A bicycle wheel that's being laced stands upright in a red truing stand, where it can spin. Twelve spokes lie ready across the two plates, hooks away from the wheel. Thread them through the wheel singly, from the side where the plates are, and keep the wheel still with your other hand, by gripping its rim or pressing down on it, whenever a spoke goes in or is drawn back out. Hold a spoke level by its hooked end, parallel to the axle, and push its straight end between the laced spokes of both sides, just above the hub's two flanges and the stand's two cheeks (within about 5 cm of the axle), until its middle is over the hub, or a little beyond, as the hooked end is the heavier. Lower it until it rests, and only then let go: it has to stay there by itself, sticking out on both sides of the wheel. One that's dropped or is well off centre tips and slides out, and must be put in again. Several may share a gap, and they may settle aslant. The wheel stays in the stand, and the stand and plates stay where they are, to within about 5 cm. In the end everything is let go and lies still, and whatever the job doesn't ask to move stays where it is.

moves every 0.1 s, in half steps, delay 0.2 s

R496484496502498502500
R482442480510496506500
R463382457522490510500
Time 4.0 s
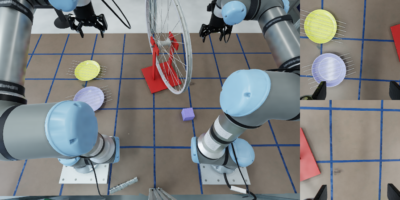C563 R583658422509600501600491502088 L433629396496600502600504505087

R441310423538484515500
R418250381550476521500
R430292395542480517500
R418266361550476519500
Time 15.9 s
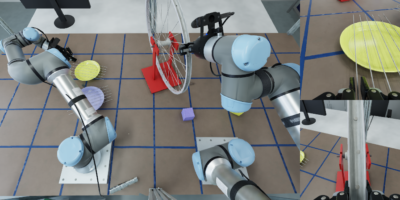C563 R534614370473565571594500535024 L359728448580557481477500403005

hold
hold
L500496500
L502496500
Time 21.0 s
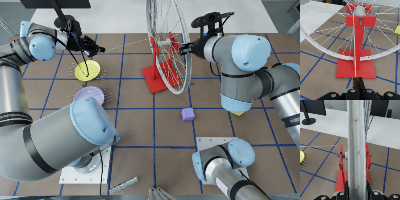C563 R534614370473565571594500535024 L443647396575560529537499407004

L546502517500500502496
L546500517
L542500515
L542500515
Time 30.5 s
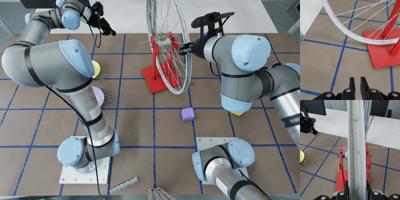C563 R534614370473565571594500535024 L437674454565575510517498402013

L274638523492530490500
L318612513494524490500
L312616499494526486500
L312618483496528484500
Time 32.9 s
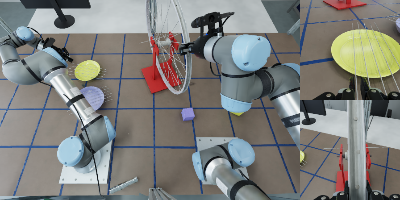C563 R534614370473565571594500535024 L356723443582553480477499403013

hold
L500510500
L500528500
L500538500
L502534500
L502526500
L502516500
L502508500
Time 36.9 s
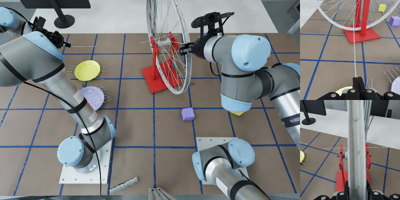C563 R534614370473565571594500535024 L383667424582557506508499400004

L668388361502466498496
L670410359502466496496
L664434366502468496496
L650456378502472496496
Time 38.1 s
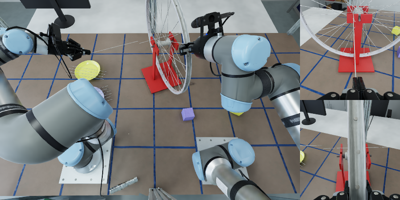C563 R534614370473565571594500535024 L424646390578555530536500407004

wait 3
L512500506
L522500510
L534502513
L542500515
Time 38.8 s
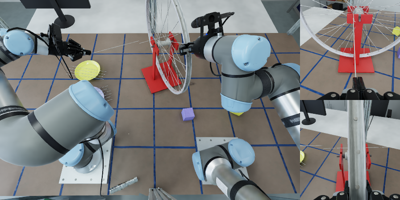C563 R534614370473565571594500535024 L426646390578555531537500407004

L544500515
L546500517
L546500517
L542500515
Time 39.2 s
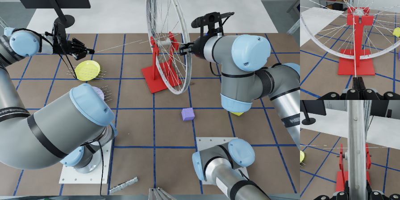C563 R534614370473565571594500535024 L430646392578555531537500407004

L542500513
L542500513
L544500515
L546500515
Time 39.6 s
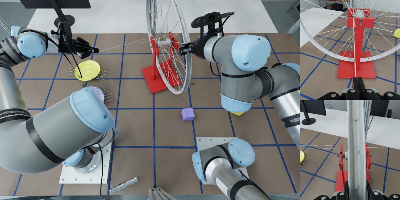C563 R534614370473565571594500535024 L435646394578555531537500407004

L546500517
L548500517
L548500517
L542500515
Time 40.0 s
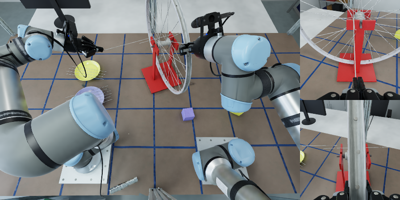C563 R534614370473565571594500535024 L441646396578555531537500407004

L540502515
L540502515
L542502515
L546502517
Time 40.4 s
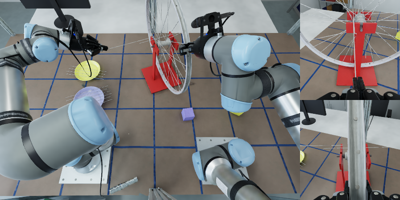C563 R534614370473565571594500535024 L445646398578555531537500407004

L546502517
L548502517
L548502517
L542502515
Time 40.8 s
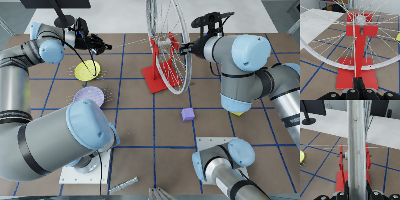C563 R534614370473565571594500535024 L451646400578555531537500407004

L540502515
L542502515
L542502515
L546502517
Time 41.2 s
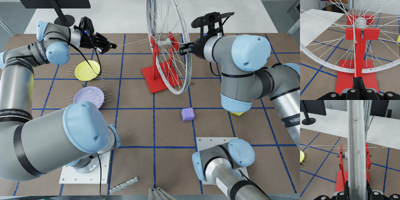C563 R534614370473565571594500535024 L456646402578555531537500407004

L546502517
L546502517
L548502517
L540502515
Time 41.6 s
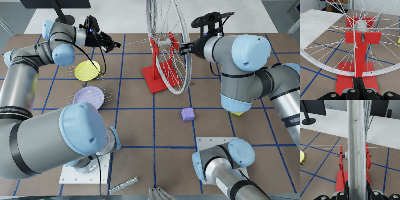C563 R534614370473565571594500535024 L461646404578555531537500407004

L542502515
L542502515
L544502515
L544502517
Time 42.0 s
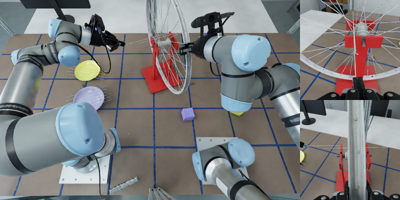C563 R534614370473565571594500535024 L466646406578555531537500407004

L546502517
L546500517
L546500519
L540500517
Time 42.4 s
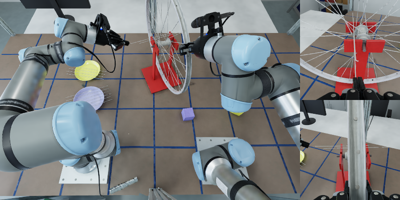C563 R534614370473565571594500535024 L472647408578555530537500407004

L540500517
L540500517
L540500517
L540500515
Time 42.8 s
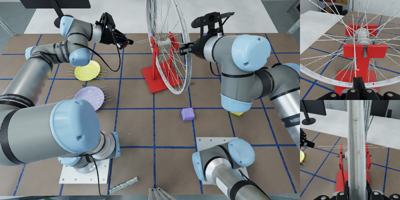C563 R534614370473565571594500535024 L477647410578555530537500407004

L538500515
L536500513
L532500514
L528500512
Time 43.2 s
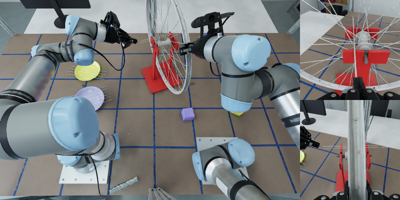C563 R534614370473565571594500535024 L481647411578555530537500407004

L526500512
L524500510
L522500510
L520500510
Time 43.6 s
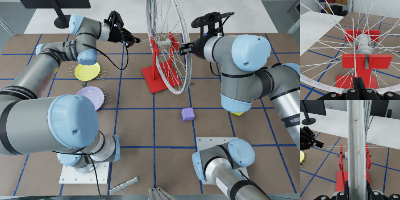C563 R534614370473565571594500535024 L485647412578555530537500407004

L514500508
L512502506
L512502504
L512504504
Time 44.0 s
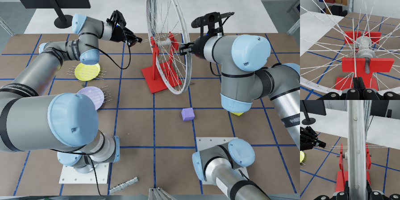C563 R534614370473565571594500535024 L487647413578555530537500407004

L512504502
L510504502
L510504502
L510504502
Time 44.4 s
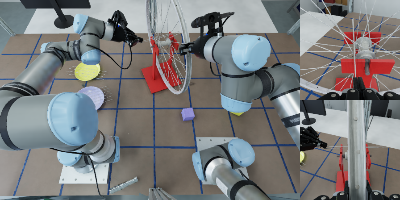C563 R534614370473565571594500535024 L488647413578555531537500407004

L510504502
L508504502
L508504502
L508504500
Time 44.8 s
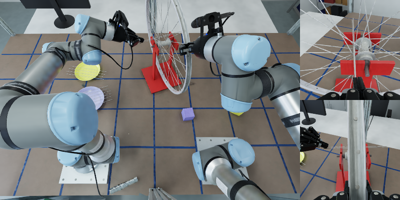C563 R534614370473565571594500535024 L489647414578555531537500407004

L508504500
L506506500
L506508502500500502496
L504510502498500504496
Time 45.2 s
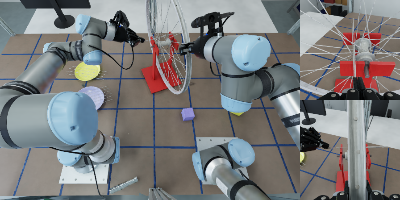C563 R534614370473565571594500535024 L490648414578555531537500407004

L504510502
L502508502
L502504502
hold
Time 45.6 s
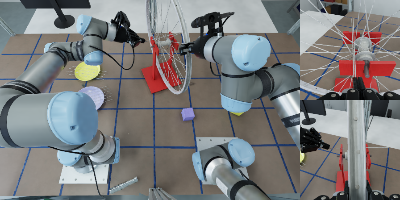C563 R534614370473565571594500535024 L491649414577556530537500407004

hold
hold
L500502500500500502514
L500502500500500502509
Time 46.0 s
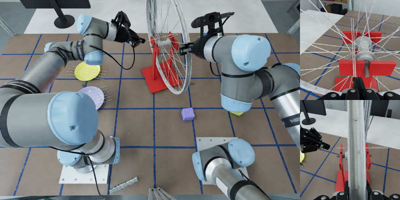C563 R534614370473565571594500535024 L491649414577556530537500407004

L500490500500500500509
L500478500500500500509
L500464500
L500454500
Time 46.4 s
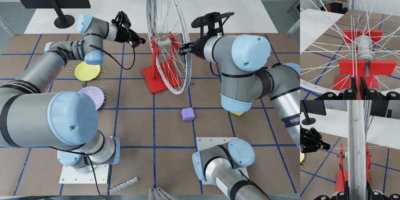C563 R534614370473565571594500535024 L491649414577557530537500407015

L500452500
L500462500
L500472500
L500482498
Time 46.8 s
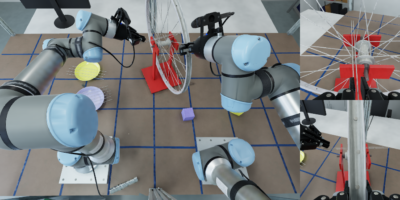C563 R534614370473565571594500535024 L491644414577557530537499407013

L500488498
L500492498
L500496500
hold
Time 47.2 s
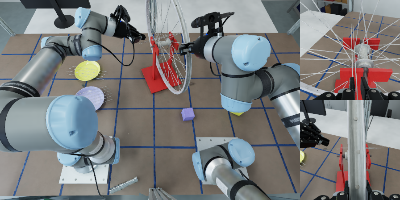C563 R534614370473565571594500535024 L491642414577557530537500407013

hold
hold
hold
hold
hold
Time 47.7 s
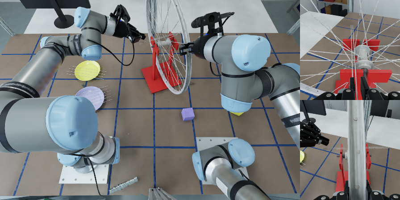C563 R534614370473565571594500535024 L491642414577556530537500407013

L496506504
L486512516498500504500
L469522536498500506500
L447534559498502510500
L421546583498504514500
L395562602498506518500
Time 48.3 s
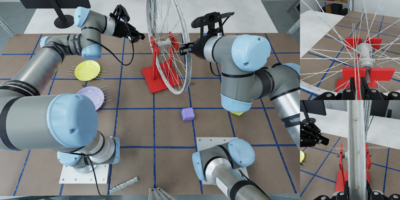C563 R534614370473565571594500535024 L488644418576558530536500407013

L370578618496510520500
L346594626496512522500
L322608631494516522500
L300622627492520522500
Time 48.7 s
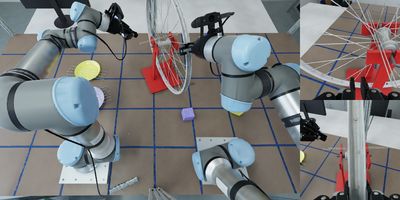C563 R534614370473565571594500535024 L473653431572564527533502406013

L339596594492516516500
L325604587492520514500
L311614577490522512500
L283630571490526508500
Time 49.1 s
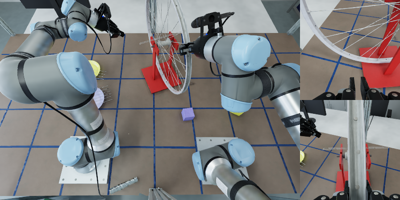C563 R534614370473565571594500535024 L452666444568571519526502403013

L325606553492522506500
L311614541492524502500
L300620527492528498500
L278632513492532494500
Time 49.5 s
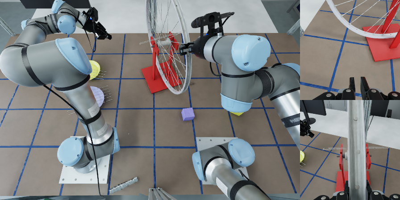C563 R534614370473565571594500535024 L431679451567573511517499402013

L322606507494526494500
L318608493494526490500
L316610479496528486500
L305616465496530482500
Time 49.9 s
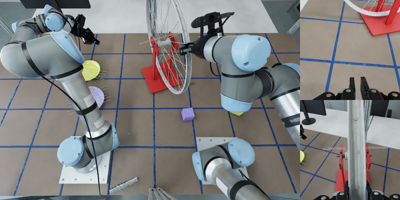C563 R534614370473565571594500535024 L407693453569572501506496400013

L301618451498530478500
L309614441500530474500
L325604433502526472500
L345594430504524472500
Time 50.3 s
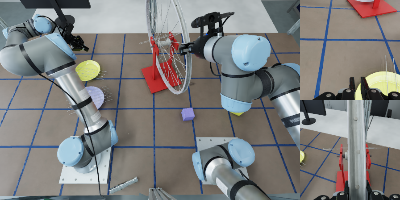C563 R534614370473565571594500535024 L384707449574567491493494400013

L365580432504520472500
L389566440506518476500
L413552449504514480500
L439536463504510484500
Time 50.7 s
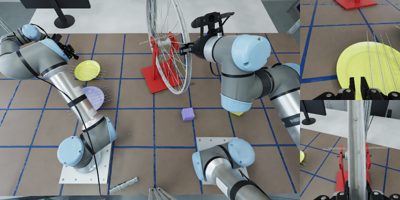C563 R534614370473565571594500535024 L366718441580558484483497401013

L462522475502506490500
L478512484502502494500
L488506492
L494504496
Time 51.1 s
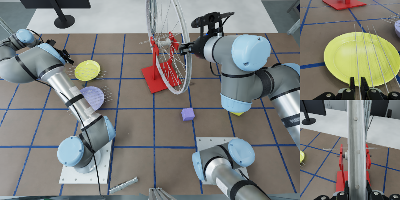C563 R534614370473565571594500535024 L359722437583554482479500402013

hold
hold
hold
hold
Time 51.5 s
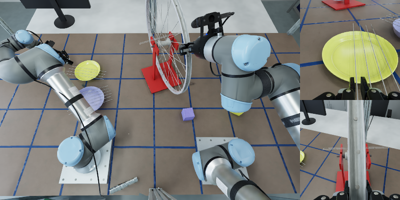C563 R534614370473565571594500535024 L358723436583553483479500402013

hold
L502510500
L500528500
L500538498
L500534500
L500524500
L500514500
L500508500
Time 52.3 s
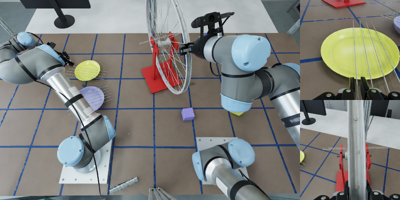C563 R534614370473565571594500535024 L358726436583553483479500402013

hold
hold
hold
hold
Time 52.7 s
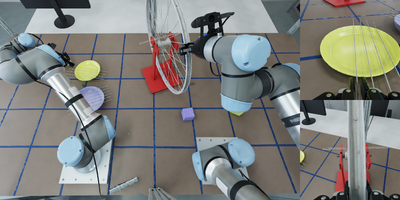C563 R534614370473565571594500535024 L358728436583553483479500402013

hold
L500498500500500500487
L500498500500500500487
L500498500500500500487
hold
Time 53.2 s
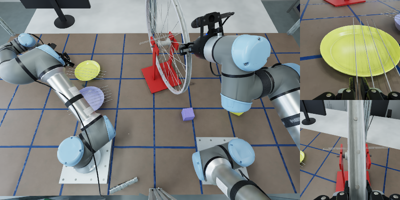C563 R534614370473565571594500535024 L358728436583553483479500402013

L500498500500500500495
hold
hold
L502492500
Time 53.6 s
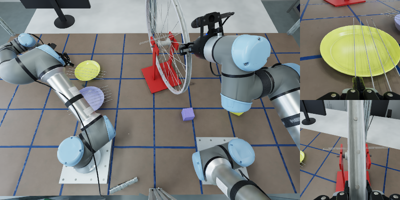C563 R534614370473565571594500535024 L358727436583553483479500402004

L506470500500496502496
L514438496500492502496
L526398492500488504496
L538358485500482504496
L552324473500476506496
L569296461498472506496
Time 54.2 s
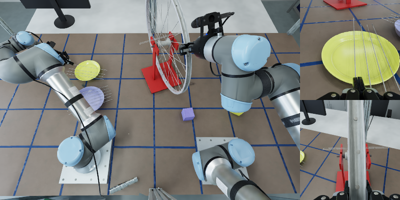C563 R534614370473565571594500535024 L360719436583554485483500402004

L589278447500468506496
L607268430500466506496
L589322441500472504496
L601324428500472502496
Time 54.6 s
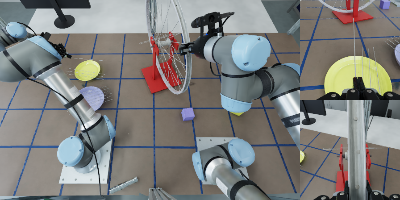C563 R534614370473565571594500535024 L369694431583556495494499400004

L617330414500470502496
L636326398500466502496
L654330384502464500496
L623374406502472500496
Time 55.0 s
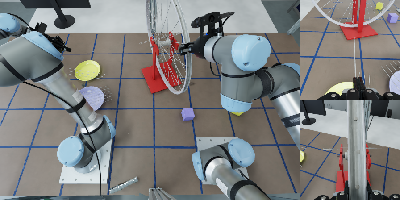C563 R534614370473565571594500535024 L382672422582557505507499400004

L629390400502472500496
L630408398502472498496
L638418392502472498496
L640430390502472496496
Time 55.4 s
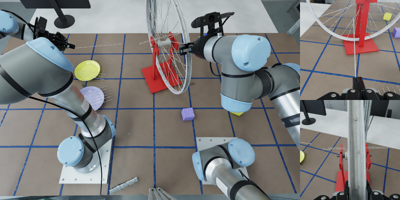C563 R534614370473565571594500535024 L400655408581557517521499402004

L632446396502474496496
L619464408502476496496
L597476425502482496496
L569488447502486498496
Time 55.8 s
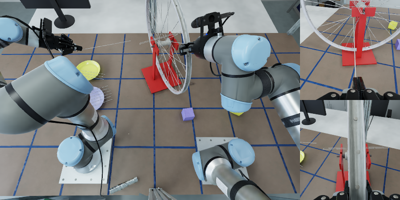C563 R534614370473565571594500535024 L415647396579555525530500405004

L543494465502492498496
L524498482
L512498490
L506500496
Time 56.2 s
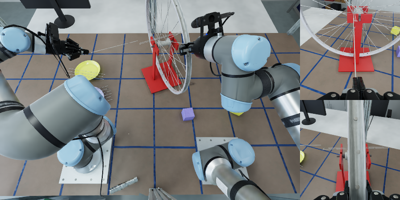C563 R534614370473565571594500535024 L423646390579554530535500406004

hold
hold
hold
hold
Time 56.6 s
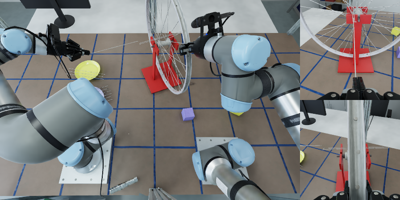C563 R534614370473565571594500535024 L423646390578554530536500407004

hold
L510500504
L522500508
L534500511
L542502513500498500496
L546502513
L548502513
L548502513
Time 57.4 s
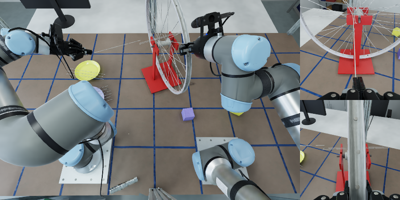C563 R534614370473565571594500535024 L428646391578554531537500407004

L544502513
L544500513
L544500515
L546500517
